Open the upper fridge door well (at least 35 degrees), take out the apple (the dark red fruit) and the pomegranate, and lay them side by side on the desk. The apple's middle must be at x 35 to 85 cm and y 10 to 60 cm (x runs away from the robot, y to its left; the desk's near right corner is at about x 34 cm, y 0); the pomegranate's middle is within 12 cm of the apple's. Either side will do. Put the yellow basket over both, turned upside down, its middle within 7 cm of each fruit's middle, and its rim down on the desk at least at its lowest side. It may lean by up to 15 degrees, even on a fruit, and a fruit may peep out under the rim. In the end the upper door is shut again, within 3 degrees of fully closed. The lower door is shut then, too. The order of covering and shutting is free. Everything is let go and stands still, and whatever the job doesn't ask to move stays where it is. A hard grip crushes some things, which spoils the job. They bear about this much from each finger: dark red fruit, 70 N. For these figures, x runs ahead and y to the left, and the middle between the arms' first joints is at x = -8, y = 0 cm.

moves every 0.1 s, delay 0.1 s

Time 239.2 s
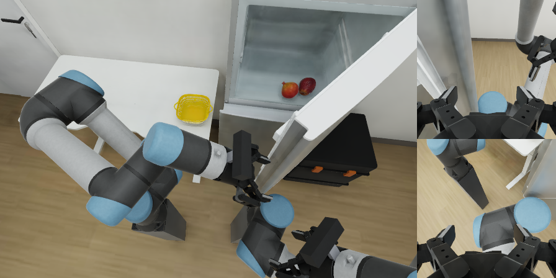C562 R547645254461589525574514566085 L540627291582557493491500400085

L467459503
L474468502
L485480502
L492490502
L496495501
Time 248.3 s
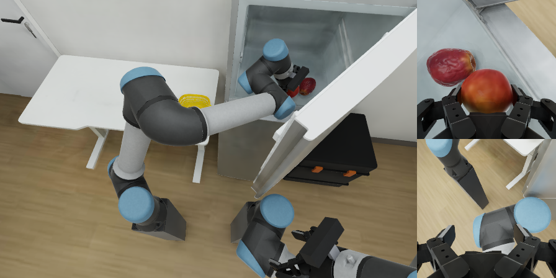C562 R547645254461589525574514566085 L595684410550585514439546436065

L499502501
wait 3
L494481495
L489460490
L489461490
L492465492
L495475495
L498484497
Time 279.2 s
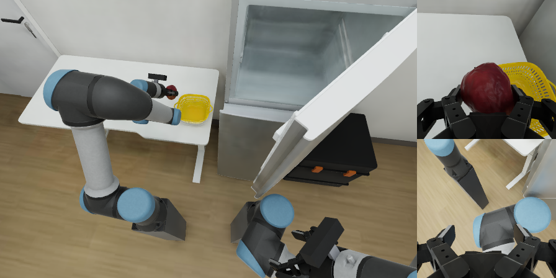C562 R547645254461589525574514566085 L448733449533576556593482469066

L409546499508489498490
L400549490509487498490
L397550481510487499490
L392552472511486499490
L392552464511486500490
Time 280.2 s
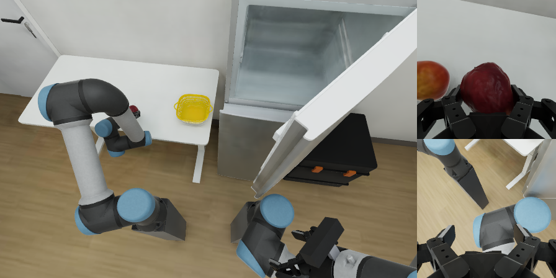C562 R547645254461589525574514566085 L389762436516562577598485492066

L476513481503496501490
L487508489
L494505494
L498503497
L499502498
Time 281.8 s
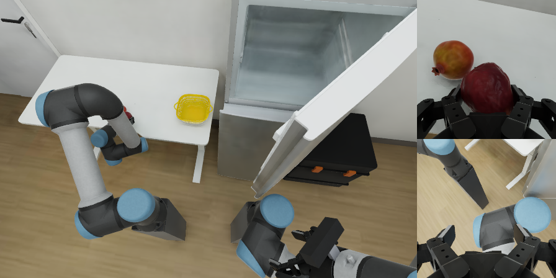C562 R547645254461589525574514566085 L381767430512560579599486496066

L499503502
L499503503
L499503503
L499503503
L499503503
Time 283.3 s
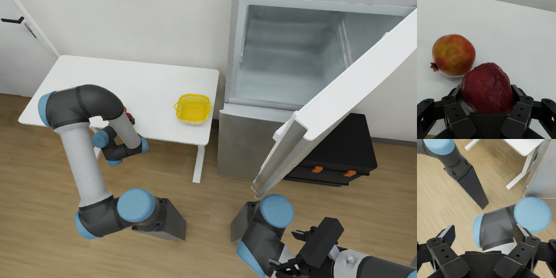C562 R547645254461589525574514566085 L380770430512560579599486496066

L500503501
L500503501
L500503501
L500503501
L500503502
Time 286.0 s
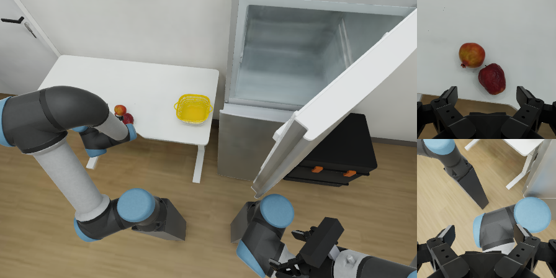C562 R547645254461589525574514566085 L374744416508579560600492497085

L501497499
hold
hold
hold
hold
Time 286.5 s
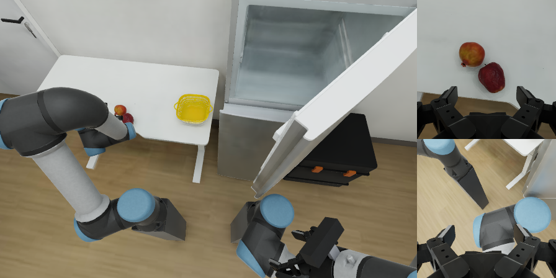C562 R547645254461589525574514566085 L374743415508580559600493496085

hold
L505501503500502501500
L520503509498507504500
L543506517496516508500
L570509525493527514500
L598510529491538519500
L624510530490549524500
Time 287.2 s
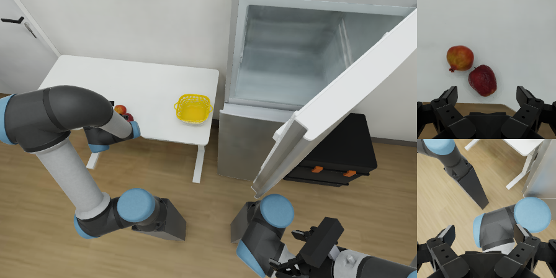C562 R547645254461589525574514566085 L383744419510583555599498485085

L602507523493541520500
L616507517493547522500
L627506510493552525500
L603505506495542520500
L616504498495549523500
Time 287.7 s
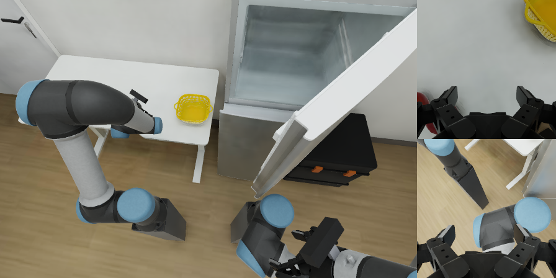C562 R547645254461589525574514566085 L417747426513590541579516441085

L623502490495553525500
L631501481496558527500
L604500482497546521500
L599498477498546521500
L589497474499542519500
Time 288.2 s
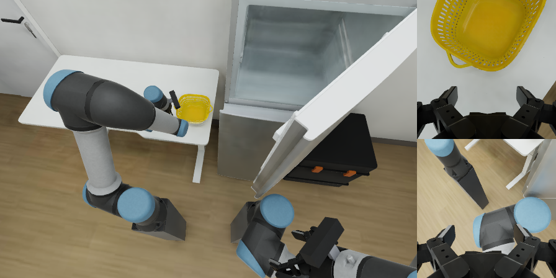C562 R547645254461589525574514566085 L452749424509595530532525409085

L580497474499539517500
L564497478499531514500
L543497485500521509500
L526498492500513505500
L513498496500507503500
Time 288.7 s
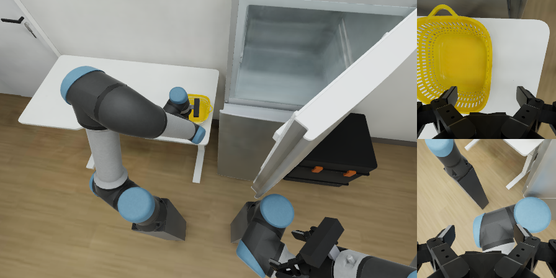C562 R547645254461589525574514566085 L474748418504597526494526404085

L507498499500503501500
L503498500
L502498501
L501498502
hold
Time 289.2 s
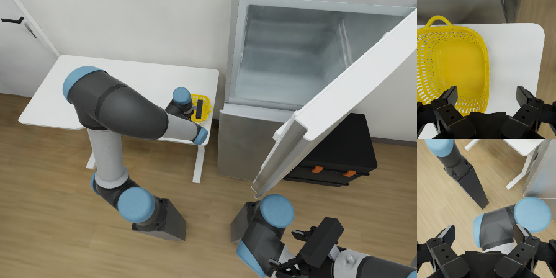C562 R547645254461589525574514566085 L476748417503597525489526404085

hold
hold
hold
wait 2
L500506501500500500483
L501510502500500500483
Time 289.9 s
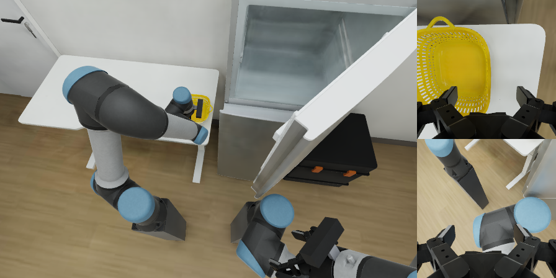C562 R547645254461589525574514566085 L477748417503597526489526404085

L502515503500500500465
L503519504500499501465
L503522505500499501468
L503524505500499501475
L503525506500500500485
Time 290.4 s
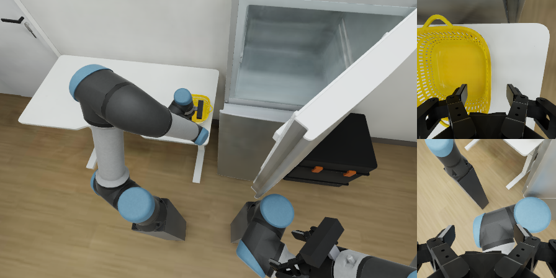C562 R547645254461589525574514566085 L477752418503597526489526404054

L503525506500500500493
L502526506
L501520504
L501515503500500500460
L500509501500500500460
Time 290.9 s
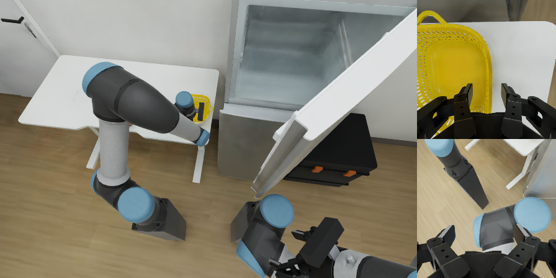C562 R547645254461589525574514566085 L478758420503597526490526404043

L500506501500500500460
L500504500
L500503500500500500468
L500502500500500500482
hold
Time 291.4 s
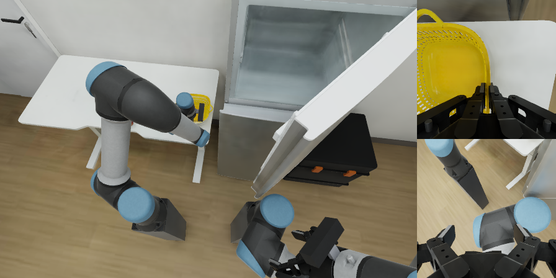C562 R547645254461589525574514566085 L478760421503596526490526404005

L499501499499500500495
L499501499499500500495
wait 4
L493501500499494501495
L487501501499488501495
L486501501500487501495
L482500502500483501495
L479500502500480501495
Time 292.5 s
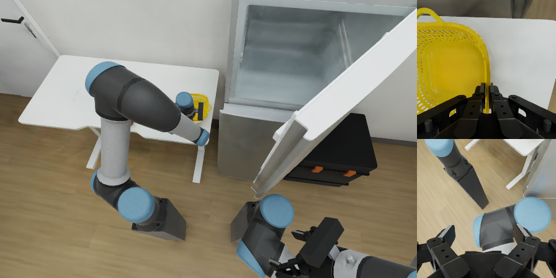C562 R547645254461589525574514566085 L476760421501597526496526403005

L480500502500482500495
L478500502500480500495
L477500502500479500495
L480501502500482500495
L479500502500480501495
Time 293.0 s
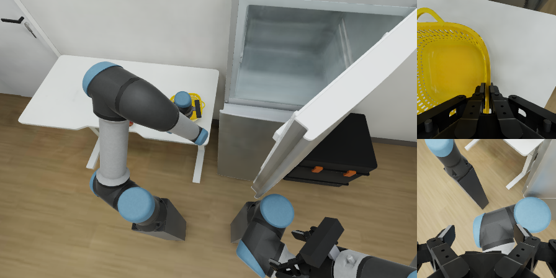C562 R547645254461589525574514566085 L471760422496597526515526405005

L478500502499479501495
L480500502499482501495
L479500502499480501495
L477500502500479500495
L480500502500482500495
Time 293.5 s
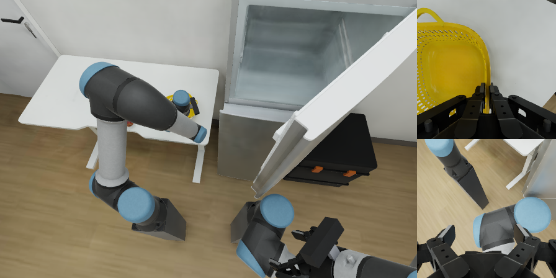C562 R547645254461589525574514566085 L465760423491597524534526410005

L485500501500487500538
L490500500500492500538
L494500500500495501538
L496500499500497501538
L497500499500498501528
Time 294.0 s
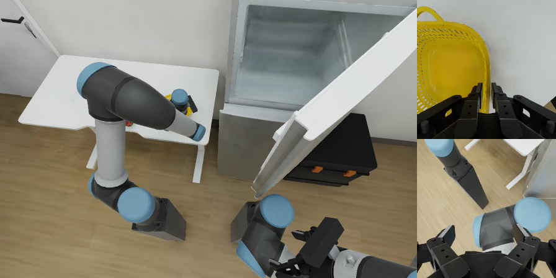C562 R547645254461589525574514566085 L461760423488597523545526415021

L498500500500499500514
hold
hold
hold
hold
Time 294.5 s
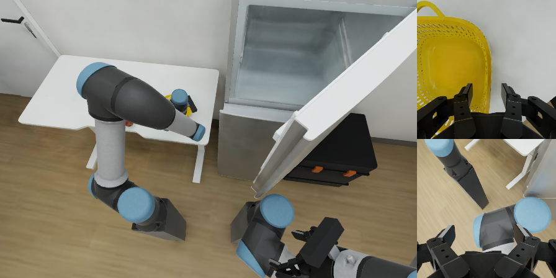C562 R547645254461589525574514566085 L461760423487597523546526415043

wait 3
L503480495
L505461490
L508439485500500500526
L510424481500500500526
L511414478500500501540
L508432482500500501540
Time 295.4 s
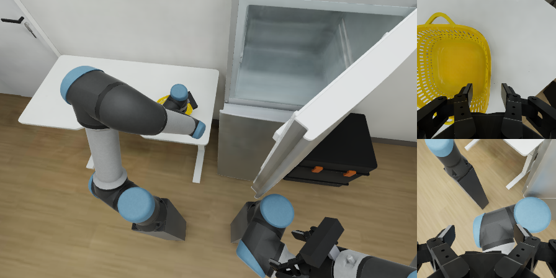C562 R547645254461589525574514566085 L462747421488597523546526415048

L508430481500500501532
L506450487500500500518
L505465491500500500507
L504479495
L503489498
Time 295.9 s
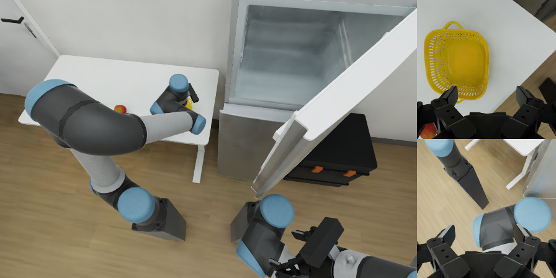C562 R547645254461589525574514566085 L464730416487597523546526415085

L503494499
L503497500
L502498500
hold
hold
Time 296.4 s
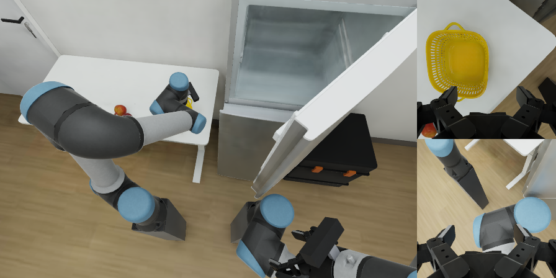C562 R547645254461589525574514566085 L465727415488597522546526415085

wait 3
L500502501
L501504504500502498500
L502508509500503496500
L503512516500506493500
L503517523500508490500
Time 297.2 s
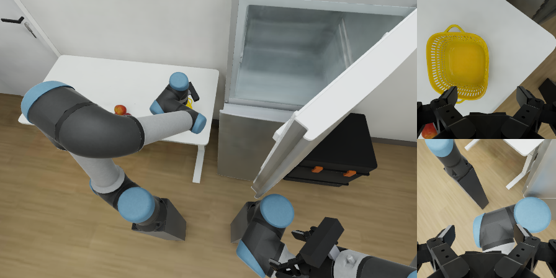C562 R547645254461589525574514566085 L465728416489597523546525415085

L503520530501510487500
L501523536503512485500
L499525542505515483500
L495527547508517481500
L491527551512520480500
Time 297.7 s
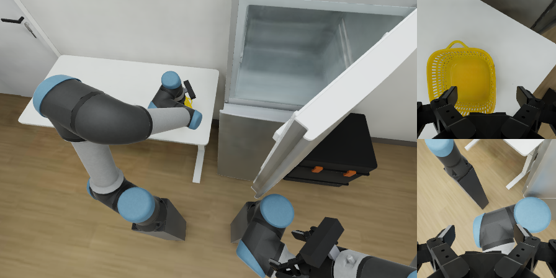C562 R547645254461589525574514566085 L466734425505597526539522410085

L485526553516522480500
L478524553520524480500
L470522551525526481500
L462520547529527483500
L454518541534527486500
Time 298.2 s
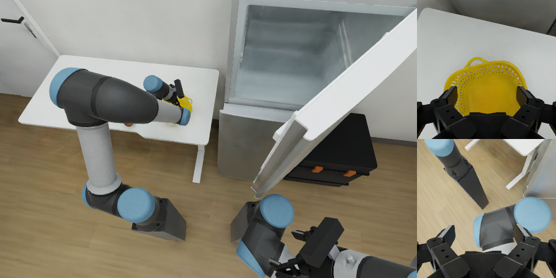C562 R547645254461589525574514566085 L462741441532587537523531408085

L447515532538527489500
L440514522541526492500
L436512511544526496500
L433512498546524499500
L433512486547523503500
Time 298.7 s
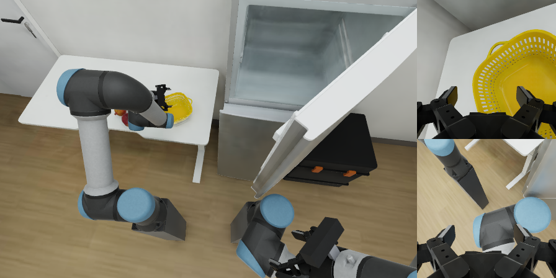C562 R547645254461589525574514566085 L447745451553564555503564423085

L434512475548521506500
L438513464547519508500
L442514456546517510500
L448515450544515512500
L454515447541513512500
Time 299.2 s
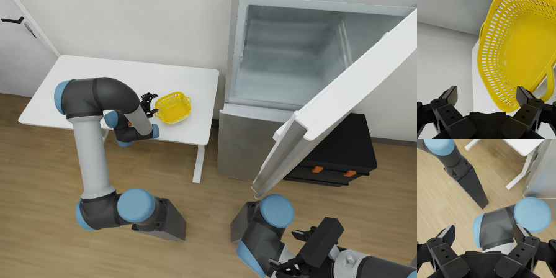C562 R547645254461589525574514566085 L428748444564537567485592464085

L461516446537511513500
L468515448532509512500
L474514453527507511500
L480512461522505509500
L486510471515504507500
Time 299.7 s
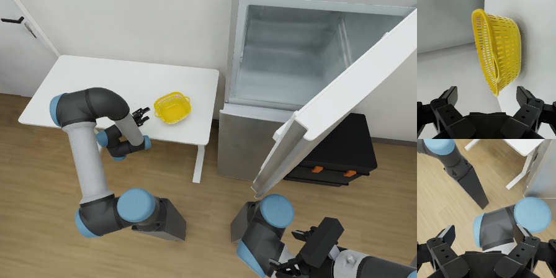C562 R547645254461589525574514566085 L417752429568520570470595502085

L491507480510502504500
L495505488505501502500
L497504493
L498503496
L498502497
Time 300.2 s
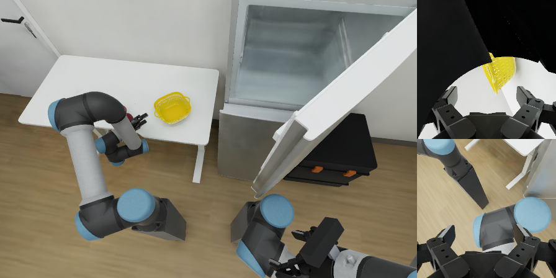C562 R547645254461589525574514566085 L415754423569516571466593513085

L498502498
L499502498
L499501499
hold
hold
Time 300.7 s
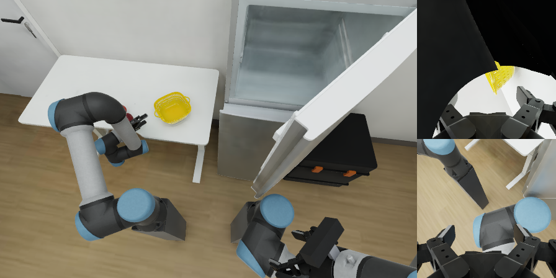C562 R547645254461589525574514566085 L414754422569516571466593513085

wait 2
L500499502
L499498508496499498500
L497496517492497496500
L495492528486494493500
L493489539480491490500
L492486549474488487500
L491483557469485485500
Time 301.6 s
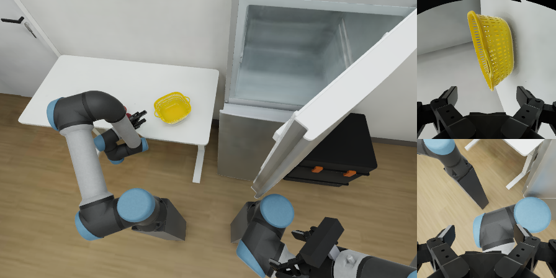C562 R547645254461589525574514566085 L413753428567520572471596501085

L491481562465483483500
L492480565461480482500
L493478564458477481500
L495477562456474481500
L496475556455472482500
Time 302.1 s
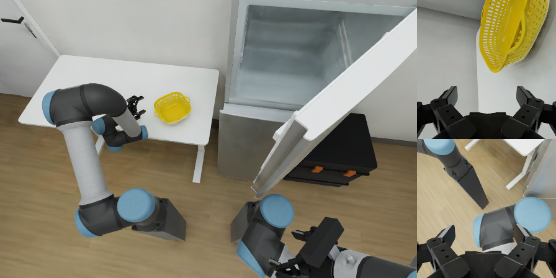C562 R547645254461589525574514566085 L409749446558535573492592462085

L498474550455470483500
L499472541456468484500
L500471532457467486500
L501469523458466488500
L501468514461466491500
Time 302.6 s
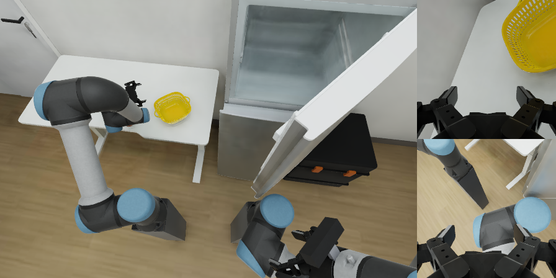C562 R547645254461589525574514566085 L407742460545559567526563427085

L501467505463466493500
L501466498467467495500
L500466492470469497500
L500467488474471499500
L500469486478474501500
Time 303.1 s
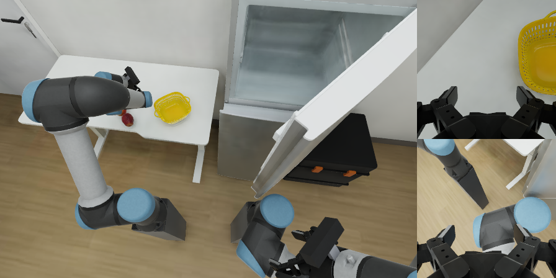C562 R547645254461589525574514566085 L407734462529579553557530424085

L500472485482478501500
L500476487486483502500
L501481490490488501500
L501486494494492501500
L502490497497496501500
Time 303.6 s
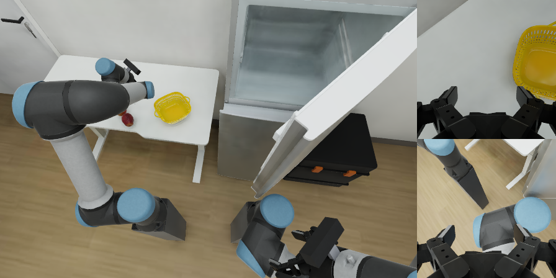C562 R547645254461589525574514566085 L407727457518589542573517434085

L502493499
L502494501
L502495501
L502496502
L502496502
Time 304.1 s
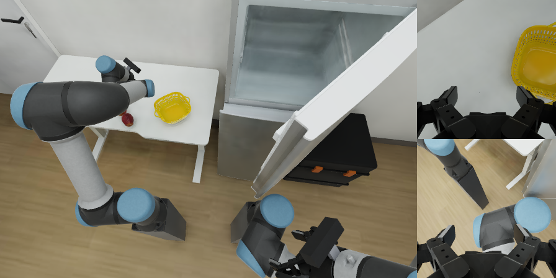C562 R547645254461589525574514566085 L407726456517590541574516435085

L501497501
L501498501
hold
hold
hold
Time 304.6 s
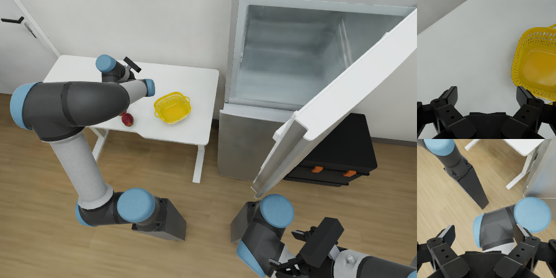C562 R547645254461589525574514566085 L407725457517590541574516435085

hold
L498505496498498499500
L496517485493495495500
L492534469486490490500
L488554446476484483500
L485572422465476477500
L486583397455468471500
L489567413462472476500
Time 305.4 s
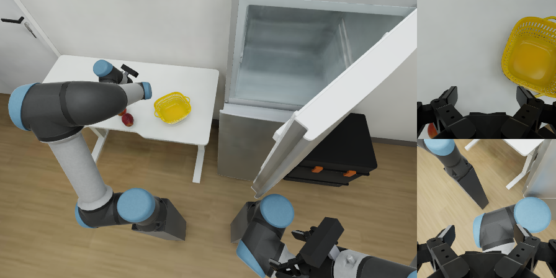C562 R547645254461589525574514566085 L405735446524593528582496444085

L493567397455466472500
L499562383448459469500
L501548403457466475500
L507544389448458471500
L513534381439451468500
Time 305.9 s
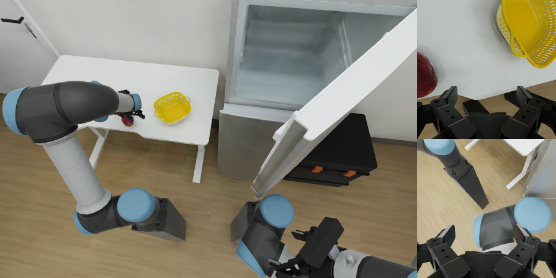C562 R547645254461589525574514566085 L404754416548588498587453488085

L520525372428443464500
L518516398441453471500
L522504402435450469500
L524494411430448468500
L525486415422444464500
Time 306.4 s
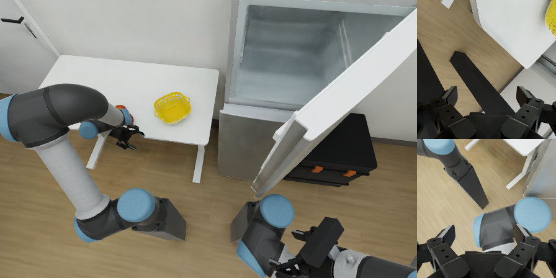C562 R547645254461589525574514566085 L410761383579559484555443561085

L523480424417442462500
L519477437416444461500
L514478451420448462500
L508481464427455464500
L504486474437462468500
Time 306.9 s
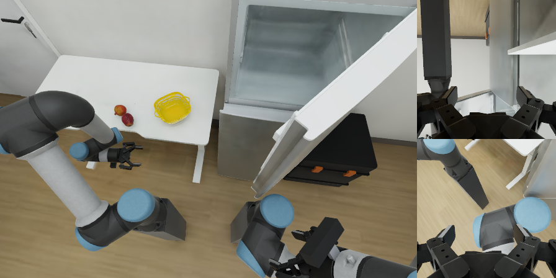C562 R547645254461589525574514566085 L417755362599516507492506600085

L501490481449470473500
L500494487463478480500
L500497491476486486500
L500499494486491492500
L500500496492495495500
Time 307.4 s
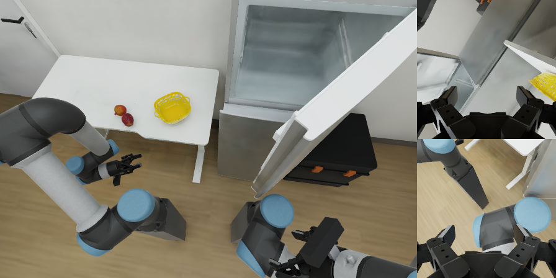C562 R547645254461589525574514566085 L417752357595499533473556579085

L500501497496497497500
L501501497498499498500
L501501498
L501501498
hold
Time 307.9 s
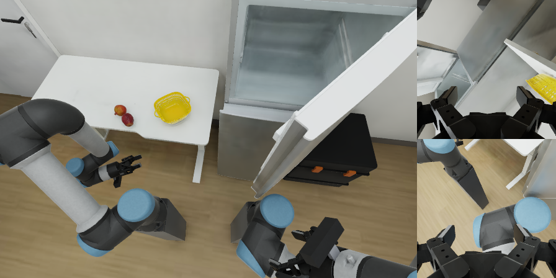C562 R547645254461589525574514566085 L417752356593497535473560575085

hold
hold
L499499506499498500500
L500498513498496500500
L500497518498494500500
L500495522497493500500
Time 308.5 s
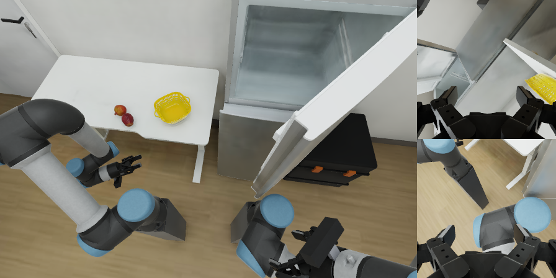C562 R547645254461589525574514566085 L417752357593497537472561574085

L501494524497493499500
L501494525497493499500
L501494526497493499500
L501495522498494499500
L500496523498494500500
